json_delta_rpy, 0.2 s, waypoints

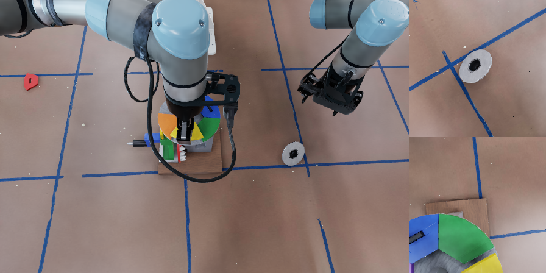R 580 -2 251, 0 0 -100, 99 -13 0, 47. L 492 376 178, -1 4 -100, -52 -85 -3, 88. Camera 863 -5 804, -43 7 -90, 7 100 4

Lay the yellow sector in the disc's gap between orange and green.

{"right": {"position": {"x": 1.9, "y": -1.0, "z": -2.8}, "rotation": {"roll": 0.2, "pitch": -0.1, "yaw": 0.0}, "grip": 0.09}, "left": {"position": {"x": 0.1, "y": -0.2, "z": 0.1}}}
